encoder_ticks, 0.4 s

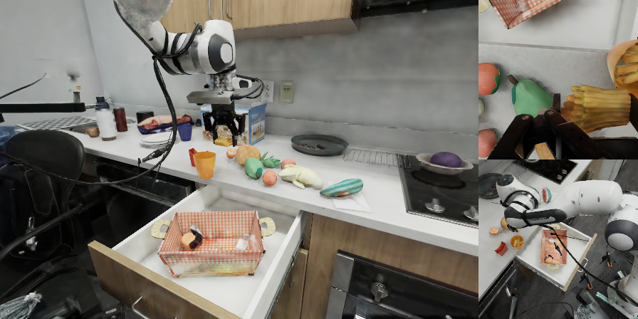R joints 2 27 22 -92 -11 119 5, 647 235 327, 5 2 -100, -37 93 0, 67. Camera 169 -334 556, 64 67 -36, 72 -69 -1
2070,2350,2293,1005,1919,3403,2109,67

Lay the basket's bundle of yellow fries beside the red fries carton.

2143,2467,2291,1228,1900,3283,2189,27
